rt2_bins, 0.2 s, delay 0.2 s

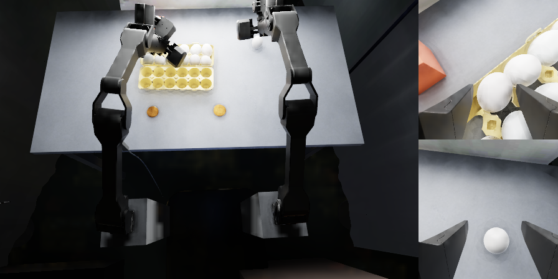R 636 -226 93, 63 7 -78, 12 -99 0, 59. L 604 91 52, 49 -38 -79, -68 -73 -7, 45. Camera -10 -16 841, 30 -2 -95, -5 -100 0

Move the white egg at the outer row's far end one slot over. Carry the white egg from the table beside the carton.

0 128 128 128 128 128 128 82 128 128 144 128 128 128 115
